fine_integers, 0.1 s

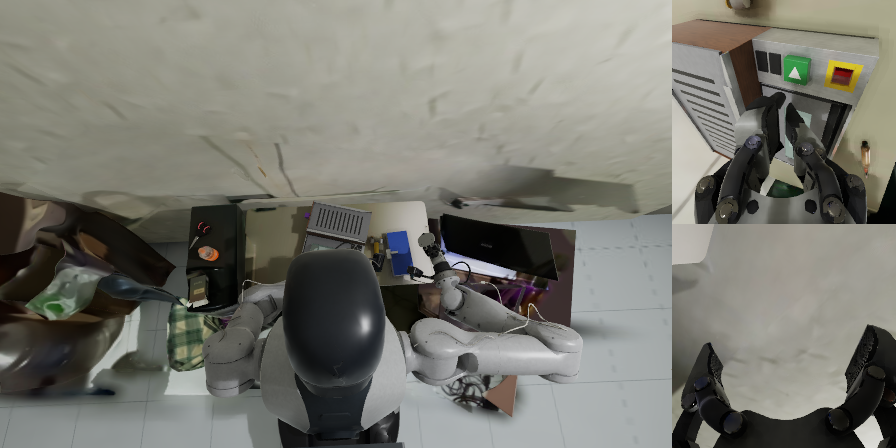R 361 -366 160, 95 16 -25, 12 57 81, 120. L 334 -81 52, 41 -11 -91, -87 24 -42, 0. Camera 70 -22 1280, 31 0 -95, -5 -100 -2
36072,-36625,15985,7654,17459,8055,11960,33364,-8140,5235,-17170,22514,-5007,0

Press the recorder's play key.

36067,-36630,15978,7662,17449,8037,12060,33389,-8787,4697,-17162,22503,-5043,0
